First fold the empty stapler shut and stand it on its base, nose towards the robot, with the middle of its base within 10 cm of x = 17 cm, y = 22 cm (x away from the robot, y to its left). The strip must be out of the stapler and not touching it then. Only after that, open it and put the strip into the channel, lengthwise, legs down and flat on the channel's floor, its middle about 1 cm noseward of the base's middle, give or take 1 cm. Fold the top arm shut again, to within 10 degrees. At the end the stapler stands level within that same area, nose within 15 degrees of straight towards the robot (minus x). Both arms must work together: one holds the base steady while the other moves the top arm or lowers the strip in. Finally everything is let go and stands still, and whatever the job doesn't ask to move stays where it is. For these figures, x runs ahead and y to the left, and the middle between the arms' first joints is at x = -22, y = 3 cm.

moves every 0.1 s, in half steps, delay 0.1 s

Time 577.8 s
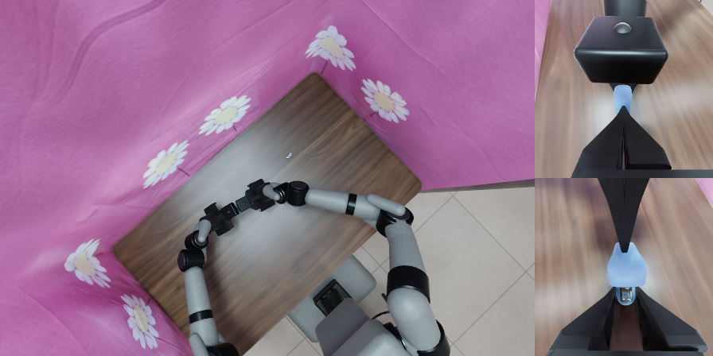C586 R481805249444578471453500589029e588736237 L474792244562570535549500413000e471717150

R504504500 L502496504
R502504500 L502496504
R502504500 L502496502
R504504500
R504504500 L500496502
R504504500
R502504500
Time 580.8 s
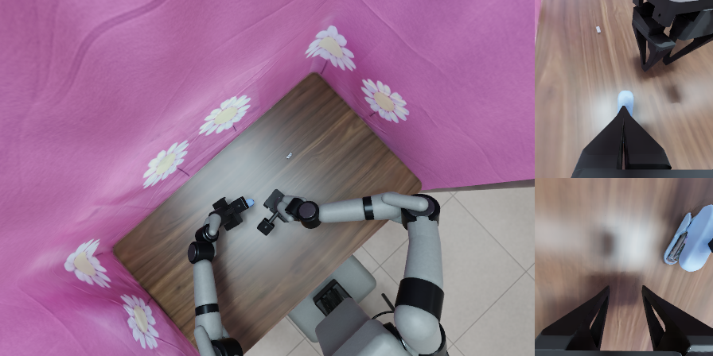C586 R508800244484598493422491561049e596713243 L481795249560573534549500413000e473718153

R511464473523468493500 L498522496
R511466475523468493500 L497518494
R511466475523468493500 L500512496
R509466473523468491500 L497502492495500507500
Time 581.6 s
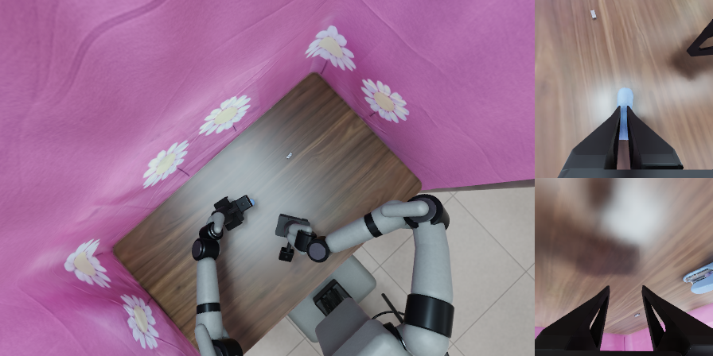C586 R520796232499598521402494519049e593700242 L480796247551581528550499413019e473715154

R492476483512484499500 L486488500496500515522
R494476483512482499500 L489496495494502515509
R497478476508482497500 L489498495494502515500
R492478481508486499500 L492494499495500513500
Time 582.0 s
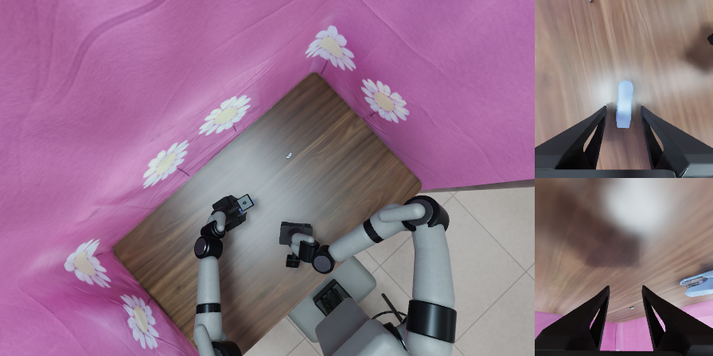C586 R523794229500596530400497508049e591696242 L477795246542587524550499413051e472711155

R487480490506490501500 L496494500499502506500
R488482485502490502500 L500496502
R490482487504490500500
R494484485504490500500
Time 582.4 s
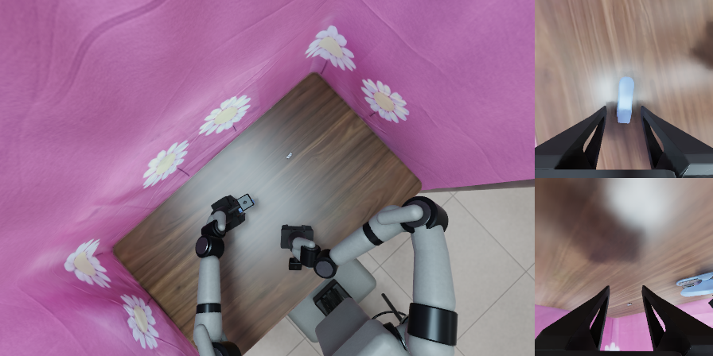C586 R524793228500594534400499503049e589695241 L476795246539589522550500413051e472709155

R492484483504488500500
R492482485504490500500
R488484487502492502500
R485484490500494504500
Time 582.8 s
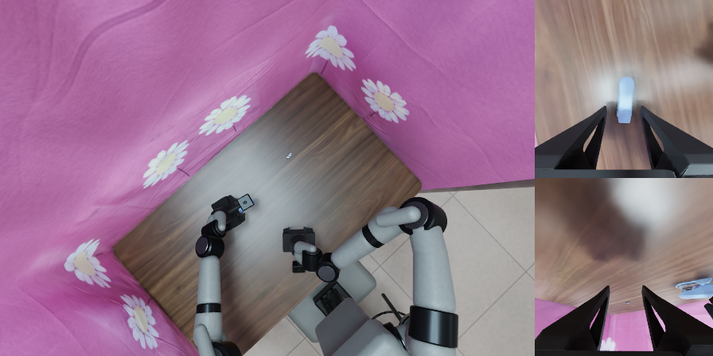C586 R525793226500593537400501498049e588693241 L476795246539589522550500413051e472709155

R487486493
R487486493
R489488491
R489488493
R492490497
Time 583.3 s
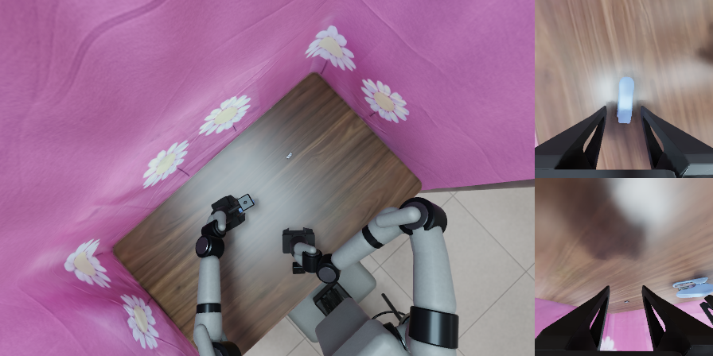C586 R525792226499593537400501496049e587693241 L476795246539589522549500413051e472709155

R494494499
R496496497
hold
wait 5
L500510498500504500500
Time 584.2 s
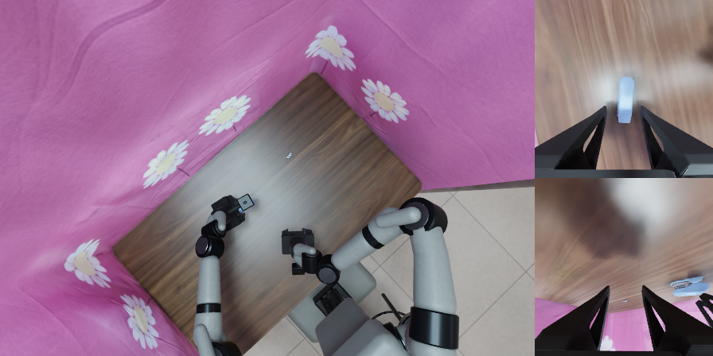C586 R524791225498593537400500496049e587692241 L476795246539589522549500413051e472709155

L497520494500508500500
L499530492498508500494
L503536492498506498494
L505528493
